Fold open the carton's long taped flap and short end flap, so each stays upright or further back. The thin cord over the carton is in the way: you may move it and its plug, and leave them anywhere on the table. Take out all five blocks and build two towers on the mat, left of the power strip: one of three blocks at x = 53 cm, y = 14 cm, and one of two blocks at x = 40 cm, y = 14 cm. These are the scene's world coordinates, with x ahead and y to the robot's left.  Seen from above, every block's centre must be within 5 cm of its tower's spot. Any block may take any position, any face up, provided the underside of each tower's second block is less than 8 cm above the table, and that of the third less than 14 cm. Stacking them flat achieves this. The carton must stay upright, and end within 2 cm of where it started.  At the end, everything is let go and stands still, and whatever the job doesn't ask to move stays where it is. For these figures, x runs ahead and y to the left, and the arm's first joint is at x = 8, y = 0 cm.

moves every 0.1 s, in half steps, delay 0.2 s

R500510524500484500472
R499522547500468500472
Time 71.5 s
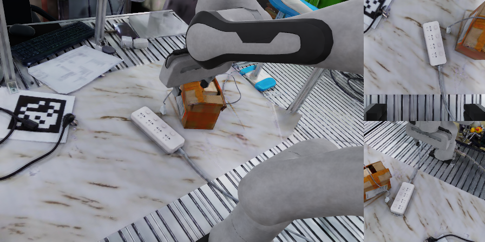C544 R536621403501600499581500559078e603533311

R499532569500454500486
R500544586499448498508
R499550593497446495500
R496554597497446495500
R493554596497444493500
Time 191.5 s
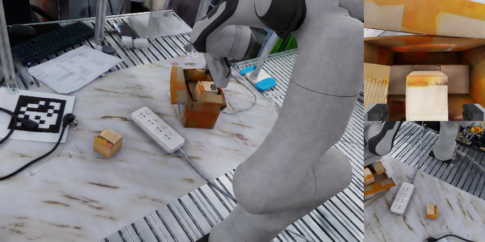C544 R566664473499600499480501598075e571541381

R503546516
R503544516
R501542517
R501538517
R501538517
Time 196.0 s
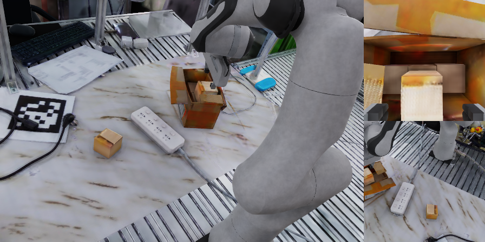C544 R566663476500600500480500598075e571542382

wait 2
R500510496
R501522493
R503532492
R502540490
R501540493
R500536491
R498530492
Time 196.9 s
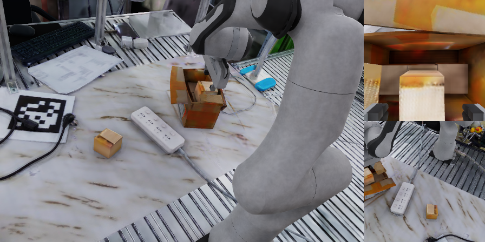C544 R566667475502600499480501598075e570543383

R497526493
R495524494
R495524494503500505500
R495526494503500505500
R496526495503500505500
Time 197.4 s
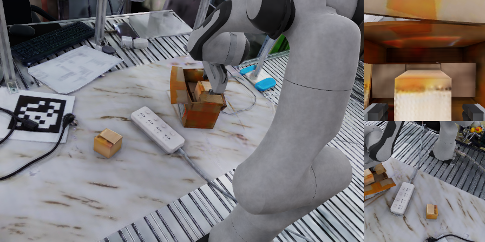C544 R567671475503600499480501598075e569545386

R495522494501500506500
R497518493501500506500
R497514493499500507500
R497514493499500507500
R497514493499500507500
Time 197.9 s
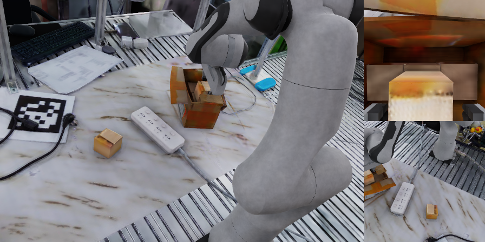C544 R567672476503600500480501598075e569546387

R497514493499500507500
R497512493501500506500
R498512492
R498508492
R500504491
R501502493
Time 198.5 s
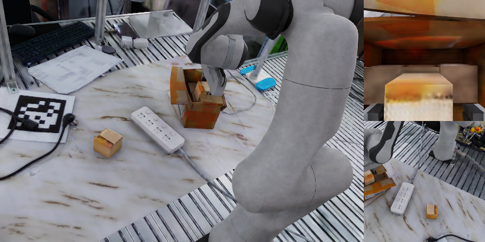C544 R566674476500600500480500598075e569546387

R501500493
R502498495
R502498495
R502498495
R500496496
R501496497
R501494497
R501494497
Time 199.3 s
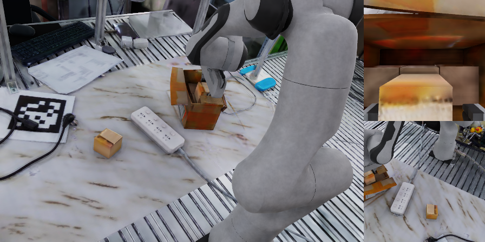C544 R566675475500600500480500598075e569546388

R501494497
R501494497
R501494497500500500494
R501494497500500500494
R500494500500500500489
R499488507503500501489
R499488507503500501489
R499490507500500500489
R499490507500500500494
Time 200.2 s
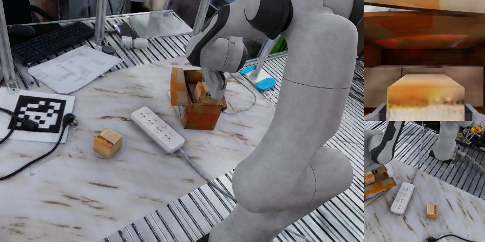C544 R566675474500600499480501598057e569546387

R498492505500500500494
R500494504500500500494
R499498503500500500504
hold
hold
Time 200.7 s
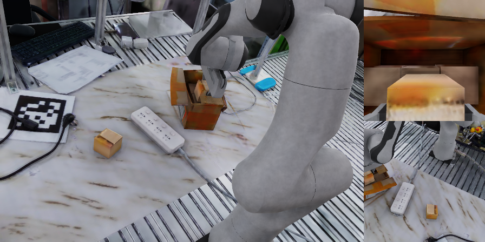C544 R566674474500600500480499598057e569546387

hold
R496500500
R488500499
R484498499
R479496497
R477490497
R479482497
R483466497
R485454496
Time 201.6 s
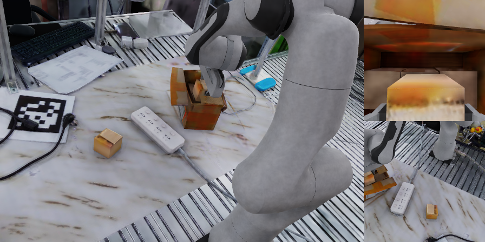C544 R564673474499600501478499598057e569545386

R489418496
R491388495
R467376486498498496500
R443376478500492496500
R422412470500488496500
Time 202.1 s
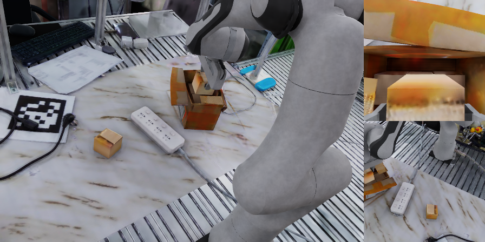C544 R561661474498600500478500597057e570541380

R409450465502486495500
R407484461501484493500
R437506468498490492500
R440510466498488492500
R440506466501486493500
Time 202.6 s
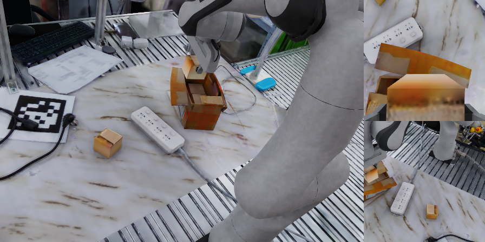C544 R545648469497600500468499595057e570535371

R430502462501484493500
R444500469502488495500
R443502458502488495500
R447504447504486494500
R441506435504482494500
